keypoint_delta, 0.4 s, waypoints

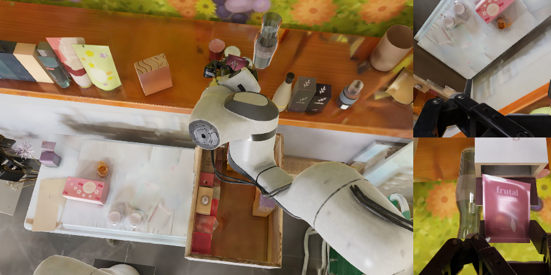R 82 806 540, 26 51 82, -96 1 29, 55. L -465 831 280, 24 95 20, -62 0 79, 87. Camera 1350, 0 93 37, 100 0 0

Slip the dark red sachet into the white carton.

R498507507461501511537500488 L500500500503500497497500504
